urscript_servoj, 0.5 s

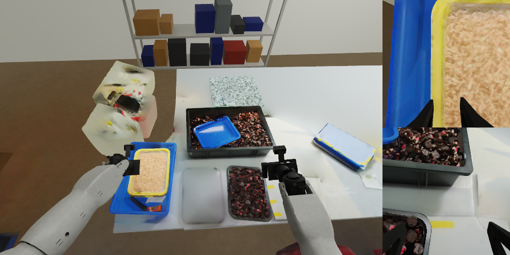R joints 7 -9 0 98 1 -41 -1, 588 -299 134, 78 -11 -62, 1 -98 18, 89. L joints 16 41 -35 -79 70 46 -27, 610 344 56, 42 0 -91, 2 -100 1, 28. Torso joints -203. Base. Camera 158 61 868, 66 1 -75, 0 -100 -1
servoj([0.1169, -0.1618, -0.0029, 1.7117, 0.0155, -0.7091, -0.0112]) # right
rq_move(3) # right
servoj([0.2830, 0.7170, -0.6093, -1.3830, 1.2250, 0.7992, -0.4673]) # left
rq_move(175) # left
set_torso([-0.203])
set_base([0.000, 0.000, 0.0000])

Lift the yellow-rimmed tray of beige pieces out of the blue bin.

servoj([0.3200, 0.7407, -0.7060, -1.3564, 1.2634, 0.7409, -0.4637]) # left
rq_move(174) # left
set_base([0.000, 0.000, 0.0002])
